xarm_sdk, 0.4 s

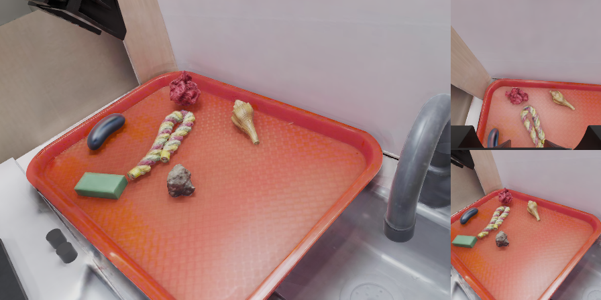R 288 57 180, 66 12 -74, 18 -98 0, 43. Camera 142 -394 341, 38 68 -63, 76 -62 -20
arm.set_servo_cartesian([288.1, 57.5, 179.8, -179.9, -42.2, 10.5])
arm.set_gripper_position(491)

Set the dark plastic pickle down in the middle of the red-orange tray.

arm.set_servo_cartesian([239.5, 89.6, 127.3, -180.8, -33.4, 17.6])
arm.set_gripper_position(488)
